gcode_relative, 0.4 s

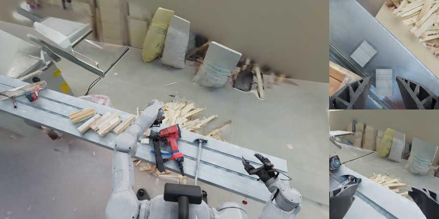R 355 -413 182, 89 36 -28, 37 -93 -2, 79. L 600 173 29, 13 7 -99, 50 -87 1, 36. Camera -70 65 1090, 62 4 -78, 10 -100 3

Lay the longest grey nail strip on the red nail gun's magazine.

T2 G91 G1 X-0.4 Y0.2 Z-13.5 A-0.1 B0.0 C0.1 S36.7
